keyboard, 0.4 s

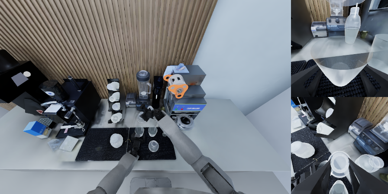R -34 699 441, -63 64 44, 58 1 82, 43. L -62 911 357, 19 18 96, 98 -1 -20, 89. Base. Camera 957, 0 73 69, 100 0 0

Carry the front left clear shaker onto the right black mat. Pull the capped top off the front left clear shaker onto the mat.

R> x6 L> d1 r6 s23 i1 e1 l1
